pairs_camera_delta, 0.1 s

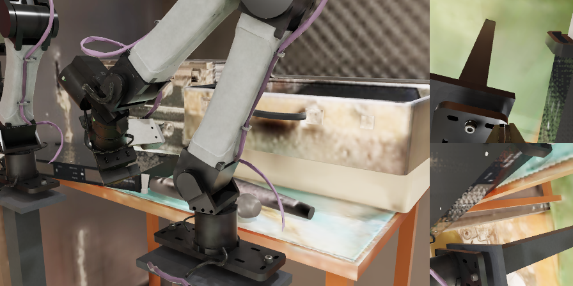R -204 29 798, -23 42 88, 41 86 -30, 90. L -533 -6 1012, 2 98 22, 36 -21 91, 0. Camera 309, 0 -98 -22

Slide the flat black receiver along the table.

R: position x=+6 y=+2 z=+2 rotation rx=+0.9 ry=+1.7 rz=-0.8 | L: position x=-8 y=+8 z=-5 rotation rx=-0.3 ry=+1.0 rz=+0.6
